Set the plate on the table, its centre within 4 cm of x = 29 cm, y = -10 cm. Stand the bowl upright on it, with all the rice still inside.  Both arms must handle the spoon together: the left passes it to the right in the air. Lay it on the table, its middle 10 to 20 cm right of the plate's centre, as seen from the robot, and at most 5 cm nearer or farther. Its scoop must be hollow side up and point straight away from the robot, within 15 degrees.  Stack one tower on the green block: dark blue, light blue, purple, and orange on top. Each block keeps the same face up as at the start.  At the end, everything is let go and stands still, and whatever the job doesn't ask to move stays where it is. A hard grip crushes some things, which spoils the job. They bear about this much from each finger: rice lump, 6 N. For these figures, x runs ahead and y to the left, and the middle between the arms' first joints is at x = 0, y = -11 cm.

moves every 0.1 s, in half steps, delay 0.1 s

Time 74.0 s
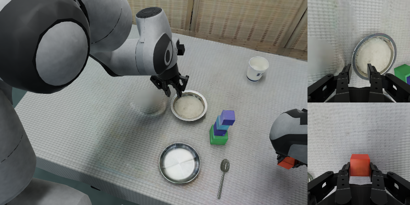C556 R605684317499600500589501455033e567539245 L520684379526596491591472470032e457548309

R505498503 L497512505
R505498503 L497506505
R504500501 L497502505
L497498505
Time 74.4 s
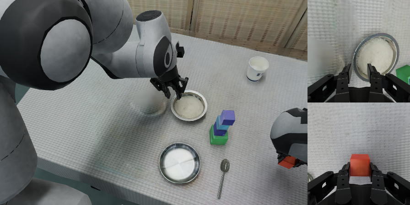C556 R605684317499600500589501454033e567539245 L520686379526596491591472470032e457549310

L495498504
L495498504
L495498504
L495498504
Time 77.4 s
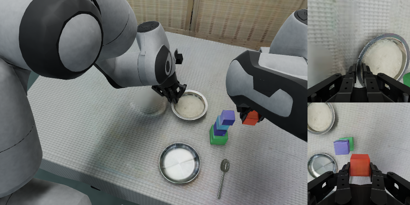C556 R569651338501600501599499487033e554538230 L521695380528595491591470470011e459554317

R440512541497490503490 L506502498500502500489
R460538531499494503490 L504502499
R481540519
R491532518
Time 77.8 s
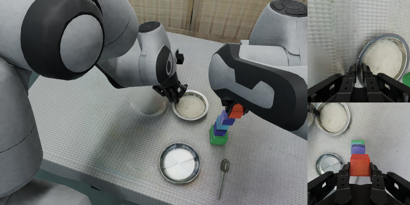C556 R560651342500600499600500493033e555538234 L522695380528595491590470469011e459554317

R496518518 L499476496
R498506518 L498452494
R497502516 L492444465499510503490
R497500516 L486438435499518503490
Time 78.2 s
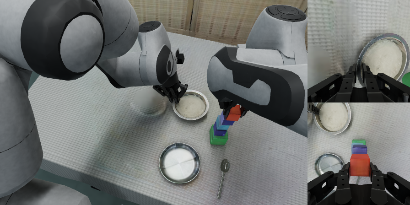C556 R560654342499600498600500494033e556538237 L522694380528595491590470469011e459553316

R497502516 L482442422501522502490
R497502516 L474450403501526502490
R497502516 L467456391501528502490
R499502515 L466462393501526502490
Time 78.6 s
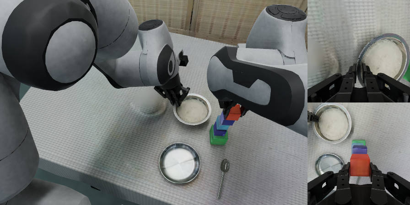C556 R560654343499600498600500494033e556538237 L523689372528595488586470459011e459550310

R498502513 L463464390501528502490
R498504511 L460464389501528504490
R498504511 L461466397501528504490
R498504511 L460466395501528504490
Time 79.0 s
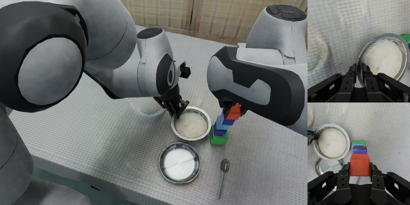C556 R560654343499600499600500494033e556538237 L521687358526595483579469448011e458545302

R498504511 L462466393501528504490
R498504511 L462466399501526504490
R497504510 L463474405503524503490
R499504509 L463480415503522503490
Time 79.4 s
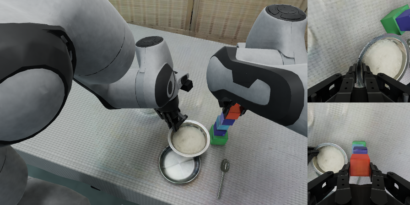C556 R559654344499600499600501493033e556538237 L519685345523595479571469437011e457542293

R502502506 L465486427503518503490
R503500503 L466488438503516503490
R505500503 L470488449501512504490
R505500503 L473494463501508504490
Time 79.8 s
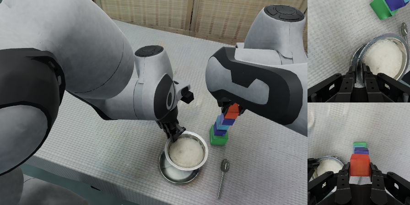C556 R559654344499600500600501493033e556538238 L517685336521595478565469431011e456541286

R505500503 L476500474
R505500503 L478504480
R503500503 L480508484
L483512487
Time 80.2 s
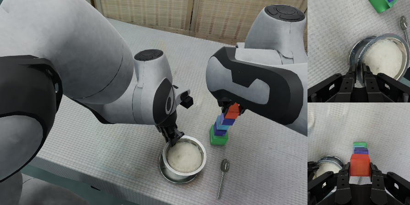C556 R559654344499600500600501493033e556538238 L516686333520595477563469429011e456540285

L485514488
L486512490
L488508489
L489504491
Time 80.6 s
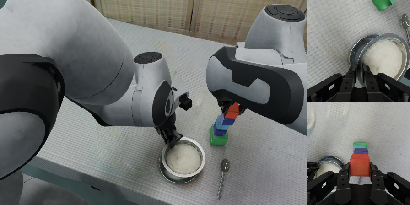C556 R559654344499600500600501493033e556538238 L515687333520595477563469429011e456541286

L489502491
L489500493
L489500493
L489500493
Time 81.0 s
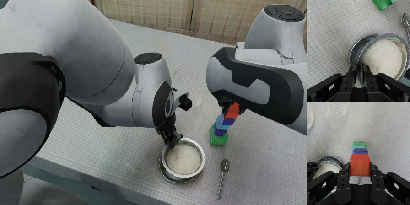C556 R559654345500600500600500493033e556538238 L515688333520595477563469429011e456541286

L489500493
L489500493
L489500493
L490498495
L491496499
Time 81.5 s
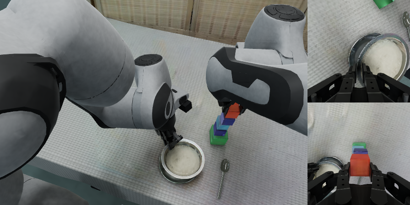C556 R559654345500600500600500493033e556538238 L515688332520595477563470429011e457541286

L492494501
L494494502
L495492504
L495492504
L495492504
L495492504
L495492504
L495492504
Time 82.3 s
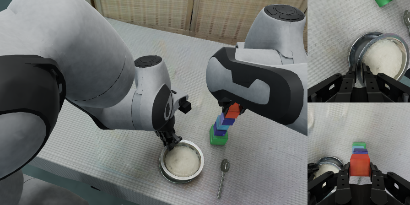C556 R559654345500600500600500493033e556538238 L514689331519595478563470429011e457541286

L496494501
L497496499
hold
hold
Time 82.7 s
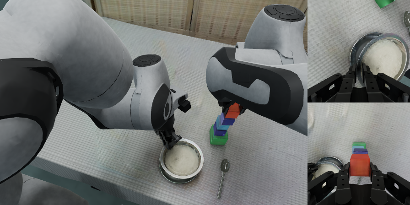C556 R559654345500600500600500493033e556538238 L514688332520596479564471428011e456540285

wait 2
R499510504 L498514501
R499520509 L497530505
R499528509 L497540505
R500532506 L500548506
R499524503 L504542505
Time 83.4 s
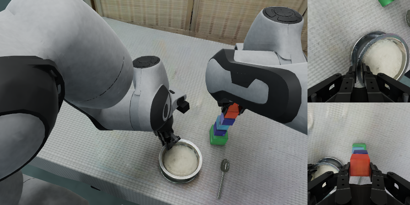C556 R559656346500600500600500493033e557538239 L513690332519596479564471429011e456541286

R500514500 L506532504
R499506498500500500525 L506522506499504498517
R499504498500500500525 L509514508499504498517
R499504498500500500525 L510510509501504497517
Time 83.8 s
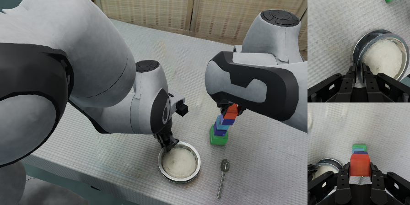C556 R559658346500600500600500493037e557539241 L512693331519596478564471429015e457542290

R499502498500500500517 L510510509499502498509
R499474498500500500508 L504490511
R499446498 L498472513
R499406498 L498436511
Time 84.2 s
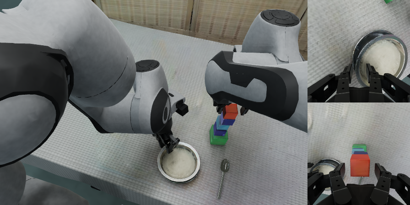C556 R559658347500600500600501493058e557539241 L512692332519596478564471429028e457541288

R499372492 L497406510
R499372485 L496400508
R496386482 L496406506
R495426479 L493438504
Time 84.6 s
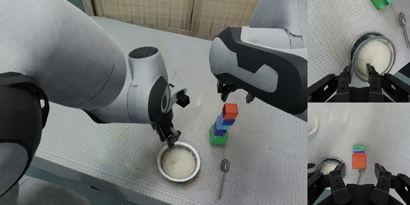C556 R560643348501600501600499493058e556538236 L513681333521595477563469429028e454539279

R493462479 L491468503
R493486479495500504500 L488492502
R494496481495500504500 L487504500
R492496484495500504500 L487508500
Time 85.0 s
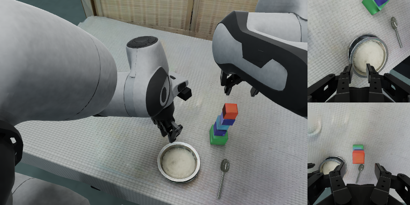C556 R560636348501600502600499492058e555538232 L513674333521595479563470428028e451539270

R492496484495500504500 L488508502
R492496484495498504500 L490506501
R492496484 L490506501
R493496485 L490506501
R493496485 L490506501
R493496485 L490506501
R493496485 L492506503
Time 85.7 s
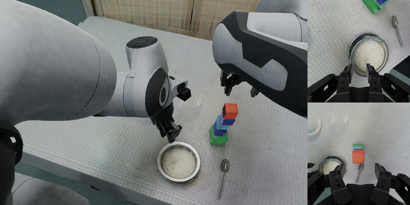C556 R560636348501600501600499492058e555538232 L512675333521595479563470428028e451539270

R493496485 L498504501
R494494487 L502504499
R493494492 L504504499
R494494496 L506504498
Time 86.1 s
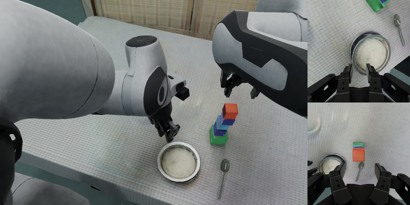C556 R560637346501600500600499493058e555538232 L511675333519596478564471428028e451539270

R494494496 L506504498
R494494496 L506504498
R494494496 L506504498
R496494495 L506504498
R496494495 L506504498
R497496497 L506502500
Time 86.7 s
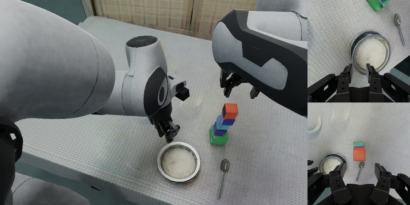C556 R560636346501600499600499493058e555538232 L511675333519596478564471429028e451539271

R499496496 L505502503
R499496496 L506500504
R499496496 L504500505
R499496496 L504498505
R497496497 L506498504
R499498496 L506498504
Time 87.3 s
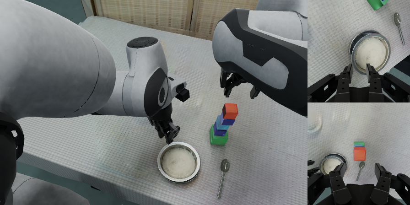C556 R559636346500600499600500493058e555538232 L511675332519596477563470429028e451539271

L506498504
L504498505
L504498507
L504498507
L504498505
L506498504
L506498504
L506498504
L504498505
L504498505
L504498505
L504498505
L504500505
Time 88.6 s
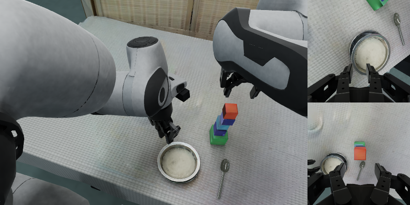C556 R559636346500600499600500493058e555538231 L511675333519596477563470429028e451539271

L503500503
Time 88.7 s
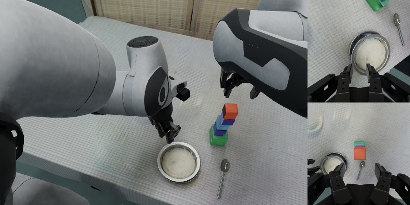C556 R559636346500600499600500493058e555538231 L511675333519596477563470428028e451539271

done
